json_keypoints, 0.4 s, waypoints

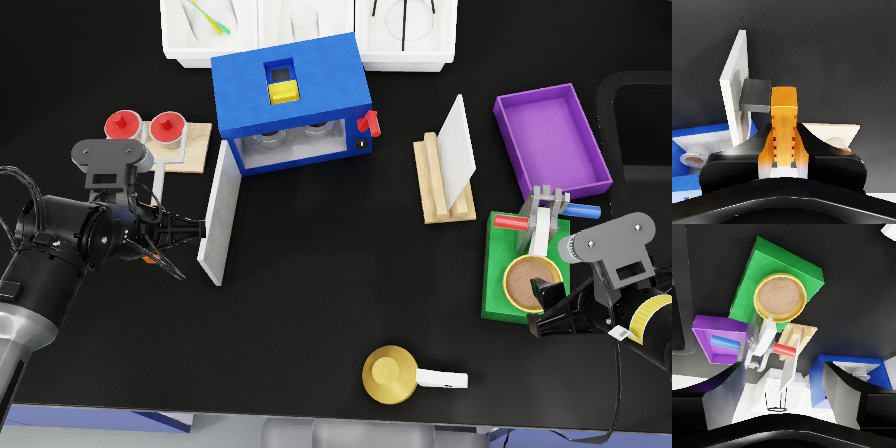R 233 -209 193, 58 22 -79, -36 93 0, 70. L 294 281 163, 41 3 -91, -4 100 1, 16. Camera 0 3 845, 41 7 -91, 5 -100 -5
{"right": {"points": [163.9, -236.0, 287.6, 249.3, -251.3, 193.3, 216.7, -167.6, 193.0]}, "left": {"points": [244.7, 277.5, 272.2, 293.4, 298.9, 163.1, 294.8, 263.0, 162.6]}}

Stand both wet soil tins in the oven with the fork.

{"right": {"points": [163.9, -235.8, 287.6, 249.3, -251.2, 193.2, 216.5, -167.1, 193.0]}, "left": {"points": [250.3, 358.9, 196.6, 297.4, 364.3, 85.9, 295.0, 344.4, 85.7]}}
